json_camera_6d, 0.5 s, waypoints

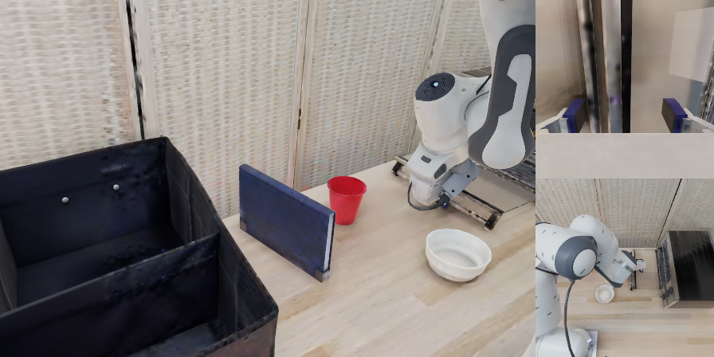R 415 22 1021, 40 62 67, 74 -65 16, 79. Camera 560, 3 -86 -50
{"arm": {"position": [0.415, 0.022, 1.021], "rotation": [-0.536, -0.432, 0.725, 0.741, -0.652, 0.159], "gripper": 0.079}}

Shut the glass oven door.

{"arm": {"position": [0.415, 0.022, 1.022], "rotation": [-0.539, -0.433, 0.723, 0.741, -0.651, 0.163], "gripper": 0.080}}
